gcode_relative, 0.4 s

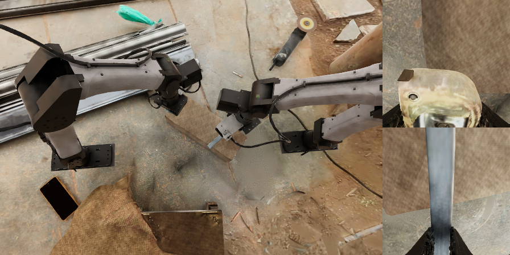R 83 -145 154, 1 -1 -100, 83 56 0, 16. L 158 92 156, -2 0 -100, -59 -81 1, 51. Camera -88 65 828, 24 -6 -97, -8 -100 4

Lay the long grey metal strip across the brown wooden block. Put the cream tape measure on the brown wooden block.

T1 G91 G1 X-27.0 Y17.8 Z-7.0 A0.1 B-0.1 C9.2 S0.0
T2 G91 G1 X-0.2 Y-27.3 Z-15.1 A-0.2 B-0.2 C1.1 S11.0
